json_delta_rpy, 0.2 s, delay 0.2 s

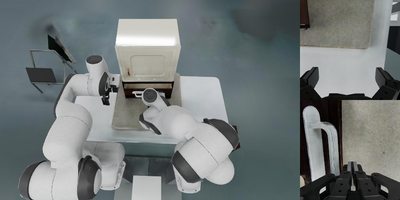R 389 10 183, 44 2 -90, -90 -2 -44, 2. L 333 255 299, 0 2 -100, -100 -2 0, 85. Camera -169 -2 1163, 50 1 -87, 3 -100 1

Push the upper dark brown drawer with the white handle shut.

{"right": {"position": {"x": 10.1, "y": -0.1, "z": 0.1}, "rotation": {"roll": 0.1, "pitch": 0.1, "yaw": 0.0}, "grip": 0.01}}
